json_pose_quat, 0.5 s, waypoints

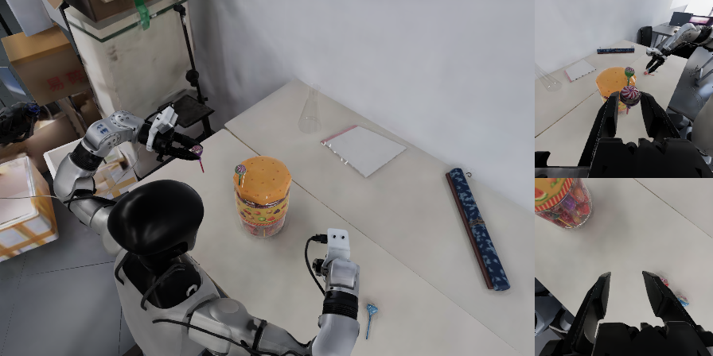R 304 -166 108, 35 42 -84, 64 -76 -11, 43. L 229 190 310, 53 -78 -32, -82 -57 1, 26. Camera -94 -339 947, 46 43 -78, 69 -73 0
{"right": {"position": [0.304, -0.166, 0.108], "rotation": [0.145, -0.906, -0.315, -0.243], "gripper": 0.043}, "left": {"position": [0.229, 0.190, 0.310], "rotation": [0.276, 0.720, -0.375, 0.514], "gripper": 0.026}}

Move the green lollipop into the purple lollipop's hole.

{"right": {"position": [0.262, -0.031, 0.190], "rotation": [0.319, -0.732, -0.448, -0.402]}, "left": {"rotation": [0.275, 0.721, -0.375, 0.514], "gripper": 0.000}}
